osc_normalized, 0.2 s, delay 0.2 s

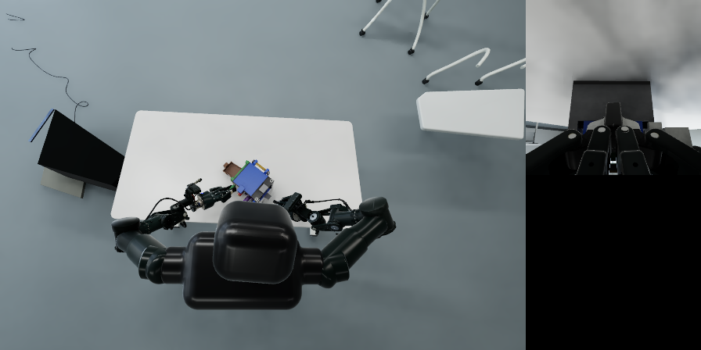R 275 -113 68, 42 57 -71, -80 60 0, 3. L 335 94 79, 50 -79 -36, -47 -59 65, 31. Camera 10 -45 1283, 31 0 -95, 2 -100 1

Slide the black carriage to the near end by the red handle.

[0.000, 0.000, 0.000, 0.000, 0.000, 0.000, 0.93, 0.000, 0.001, -0.004, -0.014, 0.002, -0.007, 0.27]
